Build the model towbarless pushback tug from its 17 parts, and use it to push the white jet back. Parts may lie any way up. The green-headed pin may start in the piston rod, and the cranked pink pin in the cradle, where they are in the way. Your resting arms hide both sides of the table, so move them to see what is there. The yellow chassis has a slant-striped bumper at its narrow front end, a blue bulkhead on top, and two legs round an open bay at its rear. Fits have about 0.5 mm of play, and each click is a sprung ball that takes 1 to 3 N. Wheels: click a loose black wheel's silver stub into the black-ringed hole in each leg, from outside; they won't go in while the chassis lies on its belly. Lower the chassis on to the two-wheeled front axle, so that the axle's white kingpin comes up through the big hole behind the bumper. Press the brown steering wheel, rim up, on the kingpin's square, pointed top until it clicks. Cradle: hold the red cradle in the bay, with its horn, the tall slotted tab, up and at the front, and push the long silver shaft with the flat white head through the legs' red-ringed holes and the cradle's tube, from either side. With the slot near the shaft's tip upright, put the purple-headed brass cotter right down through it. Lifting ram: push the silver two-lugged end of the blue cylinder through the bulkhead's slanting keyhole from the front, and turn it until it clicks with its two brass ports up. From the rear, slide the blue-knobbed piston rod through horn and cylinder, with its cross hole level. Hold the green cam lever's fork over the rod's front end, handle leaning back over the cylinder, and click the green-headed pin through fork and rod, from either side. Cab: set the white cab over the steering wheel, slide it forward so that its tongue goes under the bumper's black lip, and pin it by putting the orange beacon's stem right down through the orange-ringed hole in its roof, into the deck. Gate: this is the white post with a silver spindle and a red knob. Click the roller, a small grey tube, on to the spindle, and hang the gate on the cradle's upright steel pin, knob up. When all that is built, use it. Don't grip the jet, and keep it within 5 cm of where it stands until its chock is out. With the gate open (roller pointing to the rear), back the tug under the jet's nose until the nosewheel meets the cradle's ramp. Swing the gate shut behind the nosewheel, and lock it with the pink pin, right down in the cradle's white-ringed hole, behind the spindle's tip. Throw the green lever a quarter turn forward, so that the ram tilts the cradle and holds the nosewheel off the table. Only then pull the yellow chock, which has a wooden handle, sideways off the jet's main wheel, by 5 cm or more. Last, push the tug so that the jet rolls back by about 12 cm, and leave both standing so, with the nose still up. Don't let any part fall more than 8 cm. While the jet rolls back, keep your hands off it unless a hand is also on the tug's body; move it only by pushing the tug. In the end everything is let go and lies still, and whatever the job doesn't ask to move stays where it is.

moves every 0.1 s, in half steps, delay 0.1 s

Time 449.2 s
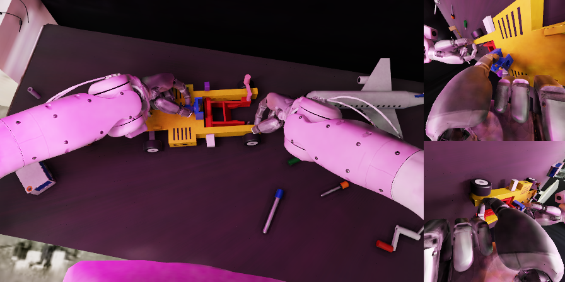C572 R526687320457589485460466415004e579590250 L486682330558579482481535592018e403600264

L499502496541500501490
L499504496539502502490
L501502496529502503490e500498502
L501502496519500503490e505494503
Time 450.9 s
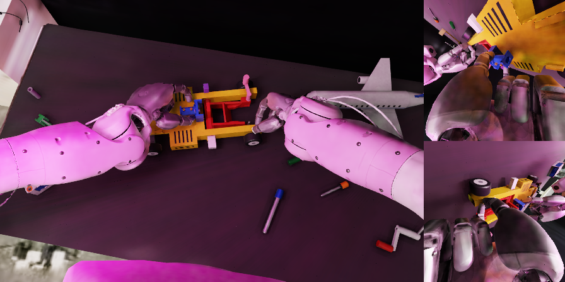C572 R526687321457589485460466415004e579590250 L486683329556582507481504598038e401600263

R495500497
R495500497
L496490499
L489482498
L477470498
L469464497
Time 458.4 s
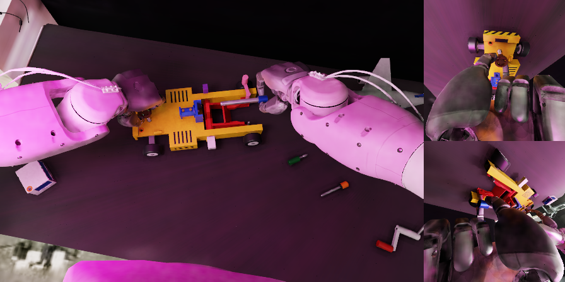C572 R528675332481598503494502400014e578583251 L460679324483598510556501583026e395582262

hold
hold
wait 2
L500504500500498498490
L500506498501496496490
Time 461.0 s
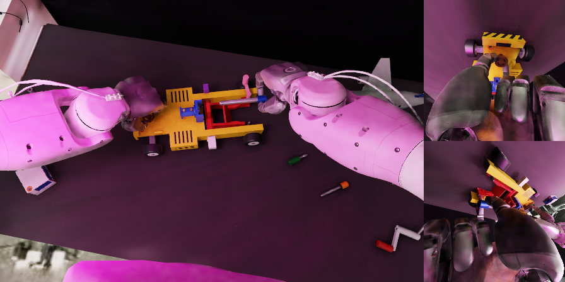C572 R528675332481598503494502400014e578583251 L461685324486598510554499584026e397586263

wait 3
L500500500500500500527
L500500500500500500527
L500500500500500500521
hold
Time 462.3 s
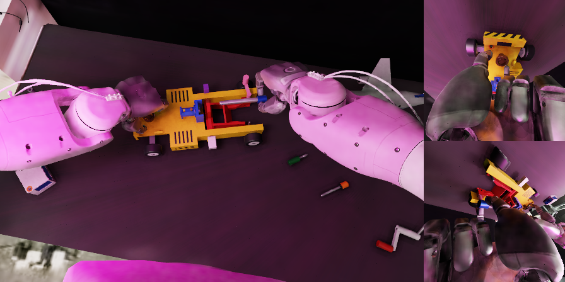C572 R528675332481598503494502400014e578583251 L461683324485598510554499584047e396585263

L505454495
L504462497
L502476500
L502488500
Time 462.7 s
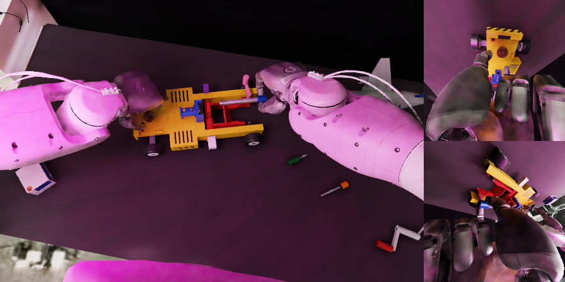C572 R528675332481598503494502400014e578583251 L462676323485598510554499584047e394582261

L500496500
hold
hold
R498514500498500500490 L512492502501498494492
R494528499494500499490 L527486502504498487492
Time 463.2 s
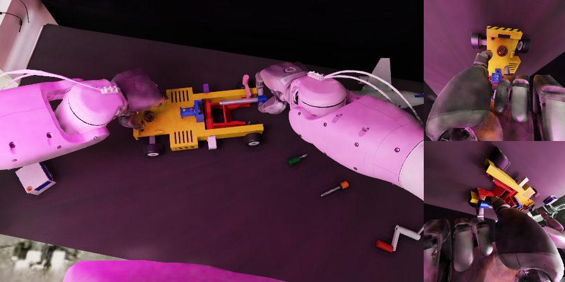C572 R528676333481598503494502400014e577584251 L463675323487599511554498584046e394582261

R485538496492500499490 L558482505507492470479
R479538497494502499490 L586478508509486454484
R483522497 L586482508508482450482
R488506498 L580486507508478450489
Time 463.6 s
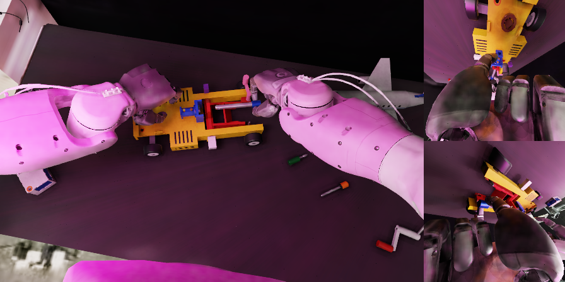C572 R524683332482598499493497400014e573588253 L478670325515597517542478588017e395587261

R494502499 L566492507504474451491
L554496507502472451500
L540504508500468453500
L532512507498466454505
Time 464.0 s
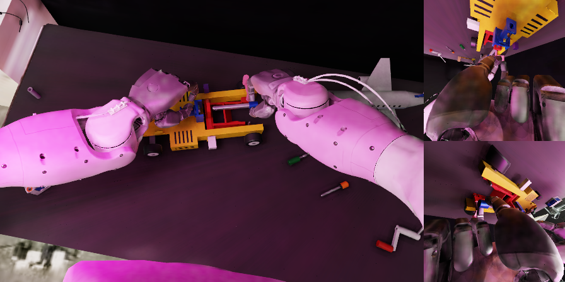C572 R524683332482598499493497400014e572588253 L491668327544586526511466593003e398596262

L519528505497476468505
L508542501497486482500
L504534499499494492500
L502522498
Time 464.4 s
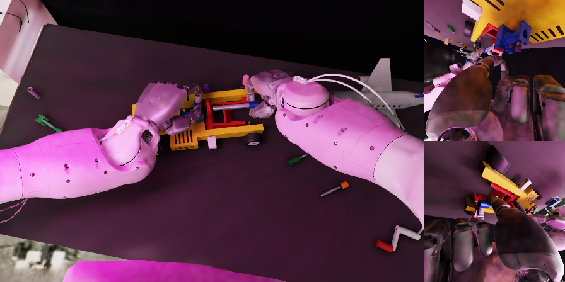C572 R524683332482598498493497400014e572588253 L493674328554578531494467594003e401604262

L502508500e499516492
Le497512492
hold
hold
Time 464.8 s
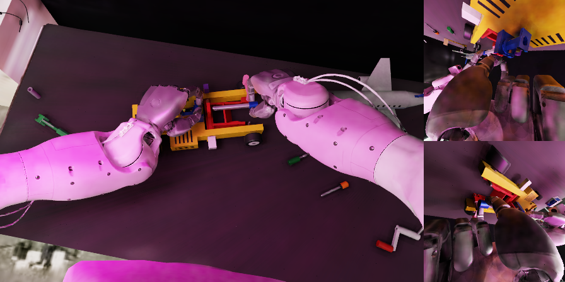C572 R524683332482598498493497400014e572588253 L493675328554578531494467594003e401606261

hold
hold
L500504500
L500504500
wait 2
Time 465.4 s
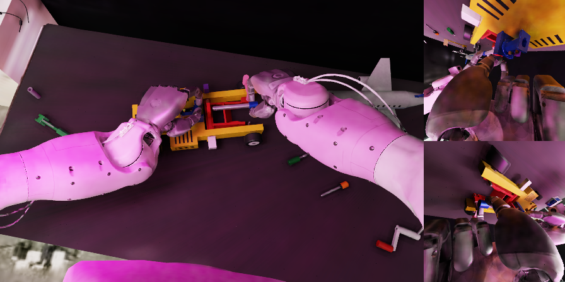C572 R524683332482598498493497400014e572588253 L493676328554578531494467594003e402607261

L500510498
L500514498
L500510498
L498508498
L496506499
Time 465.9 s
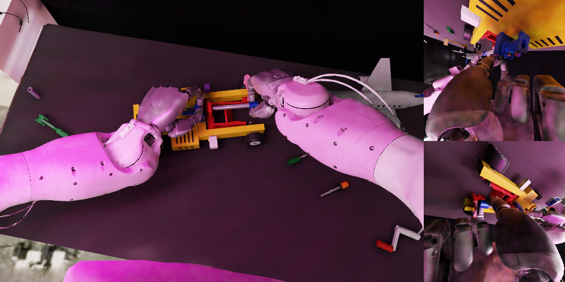C572 R524683332482598498493497400014e572588253 L494676328555577532494466594003e402607261

L496506499
L496506499
L496506499
L496506499
L496504499
L496504499
L498506498
L498506498
L498506498
L498506498
L498504498
L498504498
L498506498
R498500500500498500490 L498506498
R496500501 L498506498
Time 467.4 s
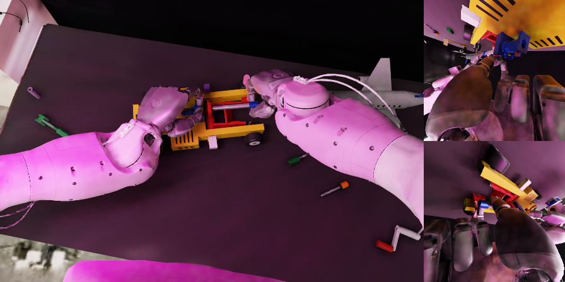C572 R524683332482598498493497400014e572588253 L494676328555577532494466594003e402607261

R494500499 L498506498
R494500499 L498506498
R494500499 L496504499
R492500499 L496504499
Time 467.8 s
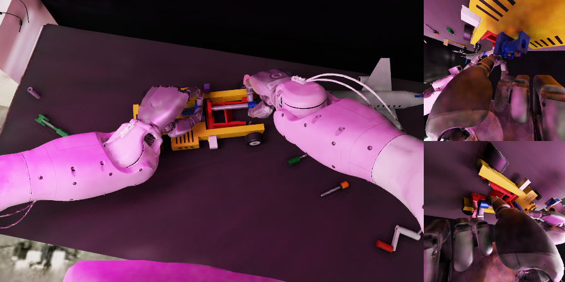C572 R523683332482598498494497400014e572589253 L494676328555577532494466594003e402607261

R492500499 L498504498
R492498499 L498506498
R492498499 L498506498
R492498499 L498504498
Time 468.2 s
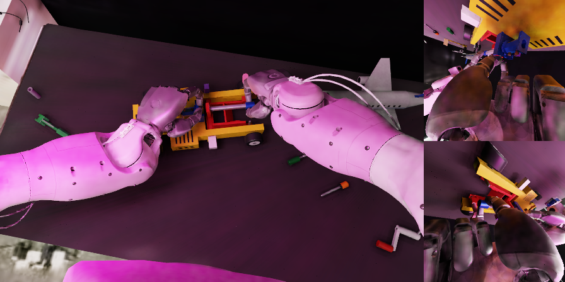C572 R521683332482598498494497400014e571589254 L493676328555577532494466594003e402607261

R490500500 L498504498
R492500499 L498504498
R492498501 L498504498
R492498501 L498504498
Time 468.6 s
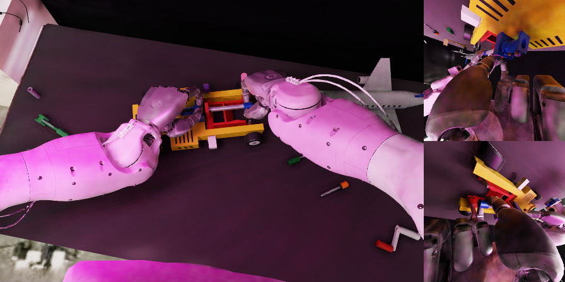C572 R520683331482598498494497400014e571589254 L493676328555577532494466594003e402607261

R492498501 L500504498
R492498501 L500506498
R492498499 L498506498
R494500499 L498504498
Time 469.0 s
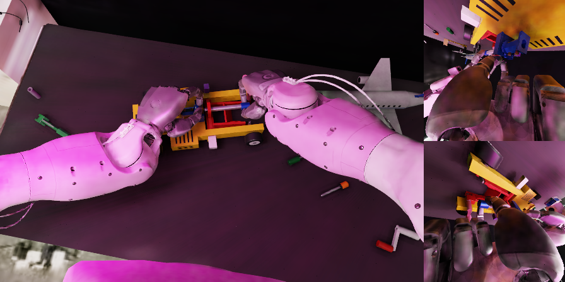C572 R518683331482598498494497400014e570589254 L493676329555577532494466594003e402607261

R492498501 L498504498
R492498501 L498506498
R494500501 L498506498
R494500501 L498506498
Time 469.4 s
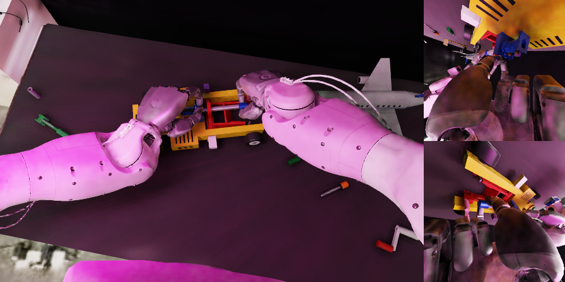C572 R517683331482598498494497400014e569589254 L493676328555577532494466594003e402607261

R492498499 L498506498
R492498499 L498504498
R492498501 L498504498
R494500501 L498506498
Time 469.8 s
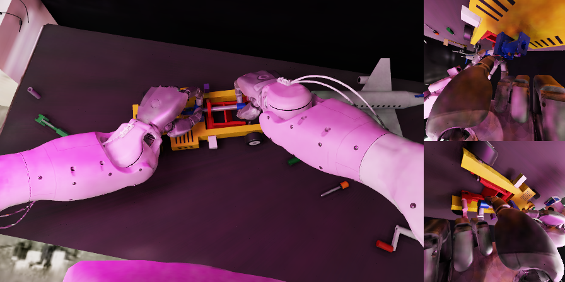C572 R516683331482598498494497400014e569589255 L493676329555577532494466594003e402607261

R500500500 L498504498
L500504498
L500504498
L500504498
L498504498
L498504498
L500506498
L500506498
L498504498
L498504498
L498506498
L498506498
L498506498
L498506498
R500500502 L498504498
R498500502500498498490 L498504498
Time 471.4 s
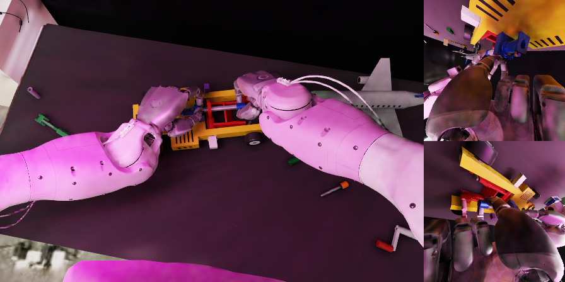C572 R516683331482598498494497400014e569589255 L494676329555577532494466594003e402607261

R496502503 L498504498
R496502503 L498506498
L498506498
R500502500 L498504498
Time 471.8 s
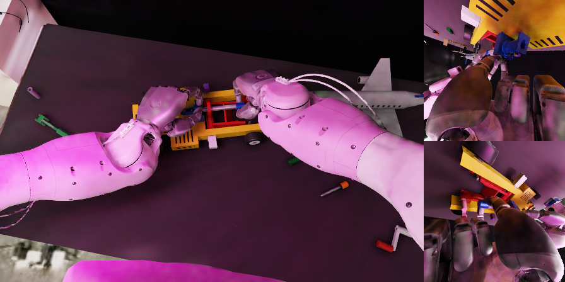C572 R515683332482598498495497400014e568589255 L493676329555577532494466594003e402607261

R500502498 L500504498
R499500496 L500504498
R502498498 L498504498
R502496500 L498504498
R496498501 L500504498
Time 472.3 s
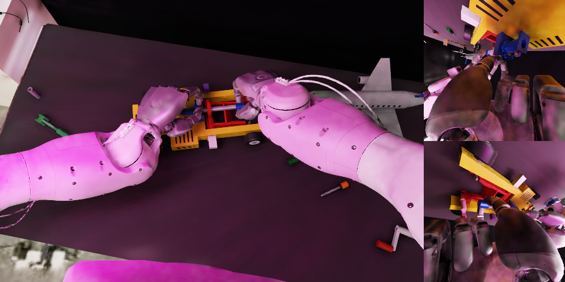C572 R515683331482598498495497400014e568589255 L493676329555577532494466594003e402607261

R496498503 L500504498
R498500502 L498506498
R498500502 L498506498
R498502502 L500506498
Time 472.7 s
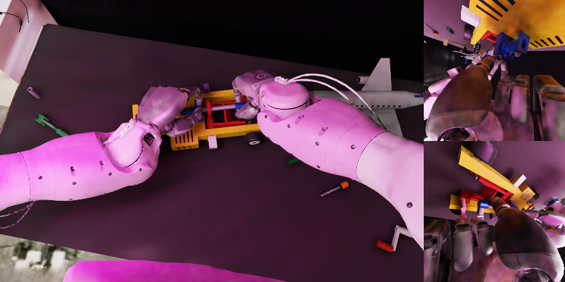C572 R515683331483598498495497400014e568589255 L493676329555577532494466594003e402607261

R498504502 L500504498
R500502500 L497504496
R500498498 L497504496
L500506498
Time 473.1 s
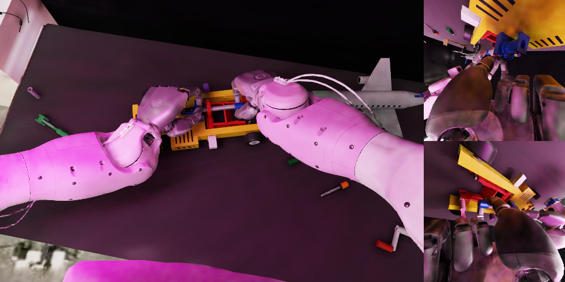C572 R515683331482598498495497400014e568589255 L493676329555577532493466594003e402607261

R498500500 L500506498
L498506498
R496500501 L498506498
R496500501 L497506496
L497504496
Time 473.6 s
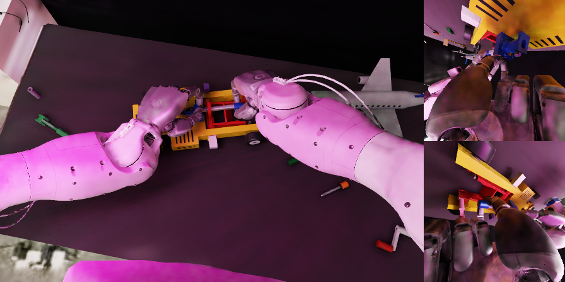C572 R514683331482598498495497400014e568589255 L493676329555577532494466594003e402607261

L498504498
L500506498
L500506498
L498506498
L497504496
L497504496
L498506498
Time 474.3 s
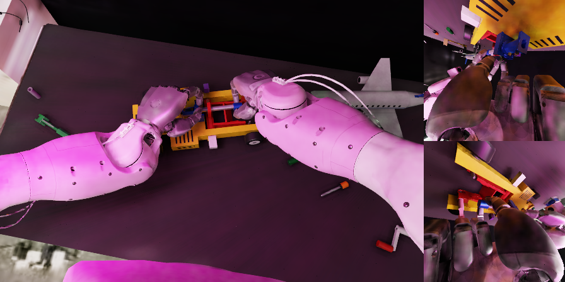C572 R514683331482598498495497400014e567589255 L493676329555577532493466594003e402607261

L500506498
L500506498
L498506498
L498506498
L498504498
R498500498 L498504498
R494500499 L498504498
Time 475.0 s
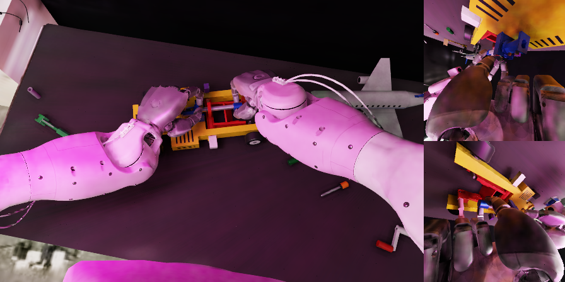C572 R514683331483598498495497400014e567589255 L494676329555577532494466594003e402607261

R492500499 L498506498
R494500499 L498506498
R494500499 L498506498
R492500499 L498506498
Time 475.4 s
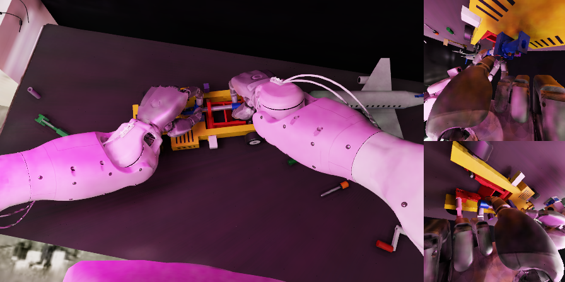C572 R513683331483598498495497400014e567589255 L494676329555577532494466594003e402607261

R492500499 L498504498
R494500499 L498504498
R494500499 L498504498
R492500499 L498504498
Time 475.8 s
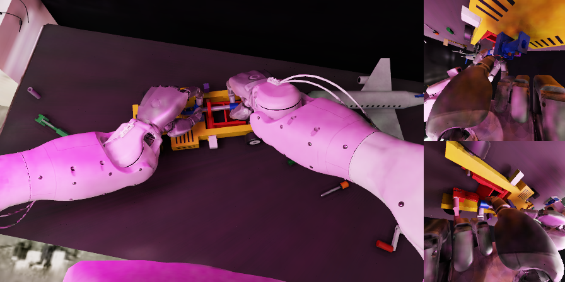C572 R511683331483598498495497400014e566589256 L493676329555577532494466594003e402607261

R492500499502500498490 L498506498
R494498499 L498506498
R494498499 L498504498
R492500499 L497504496
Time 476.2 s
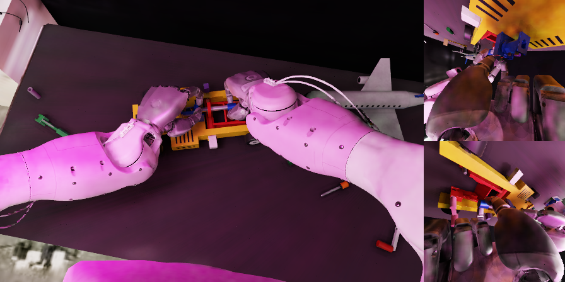C572 R510683331484599499495498400014e565589256 L493676329555577532494466594003e402607261

R492500499 L498506498
R494500499 L500506498
R494500499 L500506498
R492500499 L498506498
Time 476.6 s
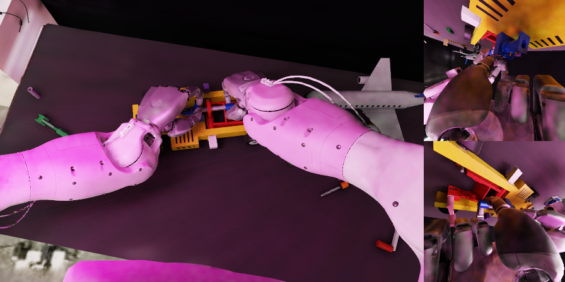C572 R509683331484599499495498400014e565589256 L494676329555577532494466594003e402607261

R492500499 L497504496
R492500499 L497504496
R494500499 L498504498
R494500499 L500506498
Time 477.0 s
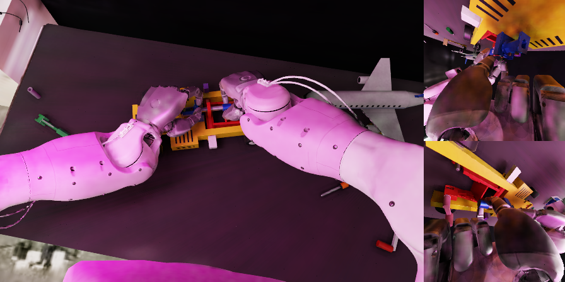C572 R507683331484599499495498400014e564589256 L493676329555577532493466594003e402607261

R494500499 L500506498
R492500499 L500506498
R492500499 L498506498
R494500499 L497504496
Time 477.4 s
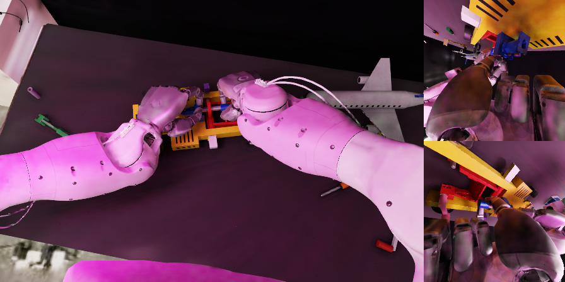C572 R506683330484599499495498400014e563589257 L494676329555577532494466594003e402607261

R494500499 L497504496
R494500499 L498504498
R494500499e504510497 L500506498
R492500499e504510497 L500506498
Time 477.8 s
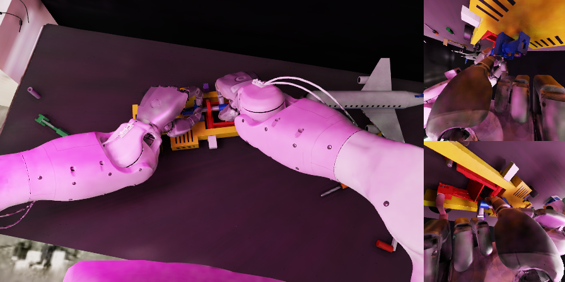C572 R504683330484599499495498400014e563590257 L493676329555577532494466594003e402607261

R494500499 L498506498
R494500499 L498506498
R494500499 L498504498
R494500499 L497504496
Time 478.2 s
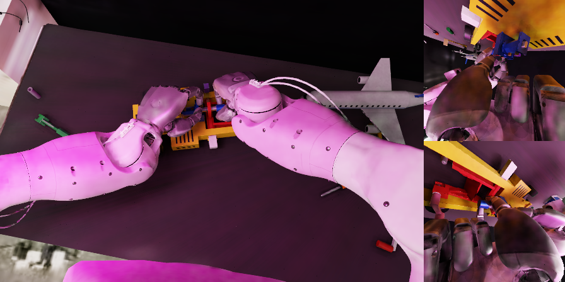C572 R503683330484599499495498400014e563591257 L493676329555577532494466594003e402607261

R494500499 L498504498
R492500499 L500506498
R492500499 L500506498
R494500499 L498504498
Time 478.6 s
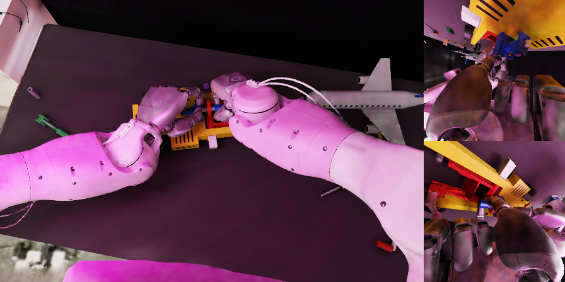C572 R502683330484599499495498400014e562591257 L493676329555577532494466594003e402607261

R494500499 L498504498
R492500499 L498506498
R492500499 L498506498
R494500499 L497506496
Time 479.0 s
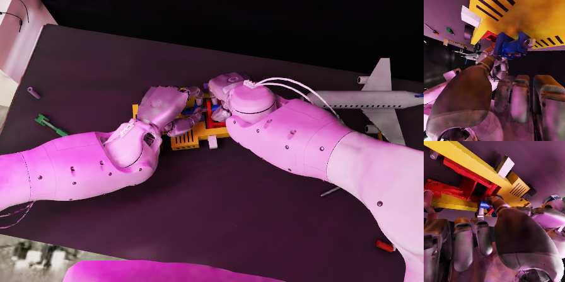C572 R500683330484599499495498400014e561591257 L493676329555577532494466594003e402607261

L497504496
L498504498
L500506498
L500506498
L498506498
L498506498
L498504498
L498504498
R500500500500500498526 L498504498
R500500500500500498526 L498504498
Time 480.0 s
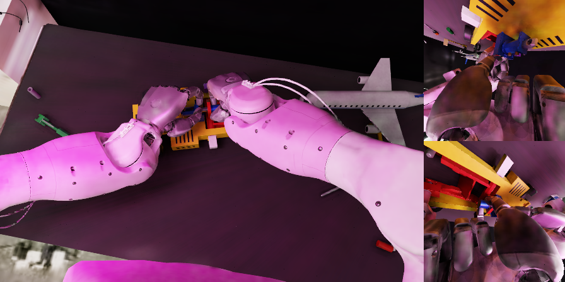C572 R500683330484599499495498400017e561591257 L493676329555577532494466594003e402607261

R500500498500500500519 L498504498
L498506498
L500506498
L500506498
